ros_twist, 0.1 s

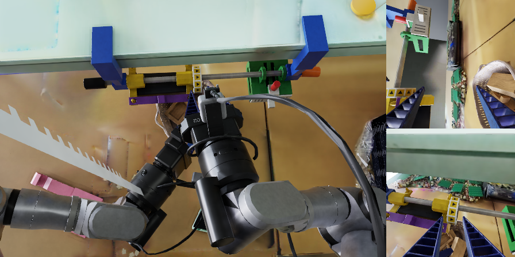R 474 -14 349, 91 25 -34, 26 -97 -1, 36. L 432 -16 231, 76 -62 -18, -27 -4 -96, 90. Camera 253 2 924, 24 0 -97, 0 -100 0

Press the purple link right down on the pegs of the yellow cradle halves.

right_twist: {linear: {x: 0.083, y: 0.006, z: -0.029}, angular: {x: 0.00, y: 0.00, z: 0.00}}
right_gripper: {position: 0.036}
left_twist: {linear: {x: -0.061, y: 0.105, z: -0.105}, angular: {x: 0.04, y: 0.50, z: 0.44}}
left_gripper: {position: 0.103}
